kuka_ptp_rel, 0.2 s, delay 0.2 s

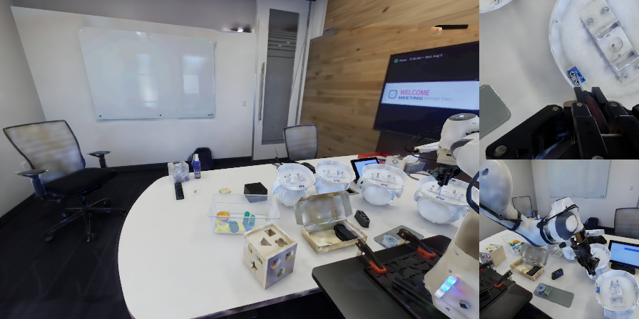R joints -116 45 62 -120 -86 140 -157, 347 -536 263, 10 -39 -92, -39 -86 33, 14. Camera -150 634 655, 89 -29 -35, -29 -96 3

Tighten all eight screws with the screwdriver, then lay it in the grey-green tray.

PTP_REL {A1 -0.25, A2 0.22, A3 0.31, A4 -0.02, A5 -0.01, A6 -0.21, A7 -0.12}
GRIP(0.0)
